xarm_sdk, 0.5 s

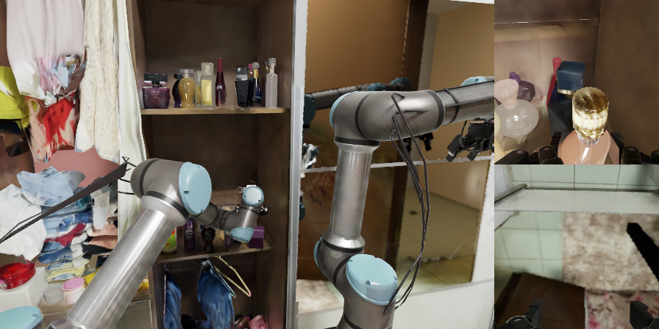R 265 -899 417, 48 0 -88, -2 100 -1, 88. L 652 -246 116, 80 -18 -58, -22 -98 0, 51. Camera -554 53 634, 95 -22 -22, -23 -97 0
right.set_servo_cartesian([265.0, -899.3, 416.6, -179.2, 28.8, -178.6])
right.set_gripper_position(850)
left.set_servo_cartesian([652.5, -245.7, 115.6, -179.9, -54.8, -12.6])
left.set_gripper_position(499)

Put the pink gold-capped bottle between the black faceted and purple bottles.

right.set_servo_cartesian([265.0, -899.3, 416.6, -179.1, 28.8, -178.5])
left.set_servo_cartesian([654.7, -245.1, 99.5, -180.0, -54.9, -12.5])
left.set_gripper_position(110)
